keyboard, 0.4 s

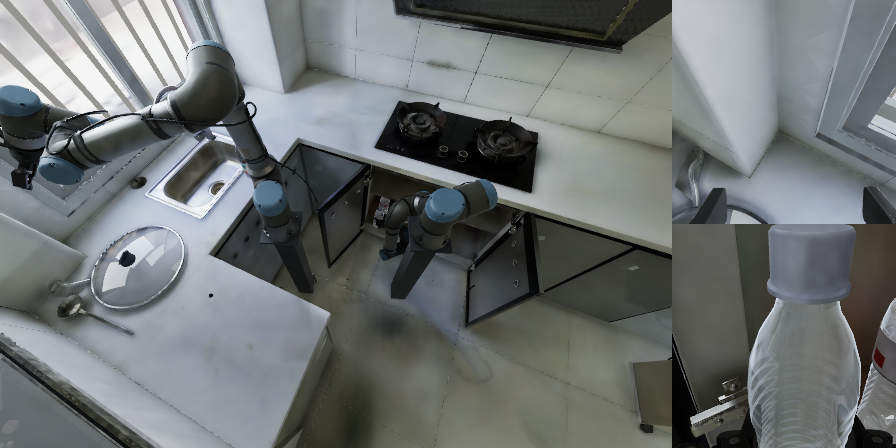R 242 1572 995, -51 42 75, 83 0 56, 53. L -949 597 546, -64 77 -7, -10 0 99, 87. Camera 1698, -3 86 51, 100 4 0

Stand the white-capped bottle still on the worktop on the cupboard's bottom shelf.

R> s1 x40
